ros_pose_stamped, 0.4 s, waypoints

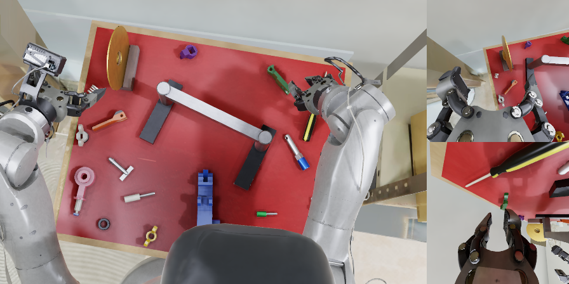R 525 -123 71, 42 32 -85, -74 67 -11, 26. L 453 341 176, 77 -22 -60, -27 -96 0, 121. Camera 179 26 1255, 16 2 -99, 13 -99 0
right_pose: {position: {x: 0.5249, y: -0.1229, z: 0.0707}, orientation: {x: -0.403, y: 0.872, z: 0.061, w: 0.270}}
right_gripper: {position: 0.0261}
left_pose: {position: {x: 0.4534, y: 0.3409, z: 0.1760}, orientation: {x: 0.886, y: -0.120, z: 0.443, w: 0.063}}
left_gripper: {position: 0.1206}

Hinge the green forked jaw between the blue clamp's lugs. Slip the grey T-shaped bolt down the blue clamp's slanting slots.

right_pose: {position: {x: 0.5174, y: -0.1055, z: 0.0514}, orientation: {x: -0.387, y: 0.885, z: 0.103, w: 0.239}}
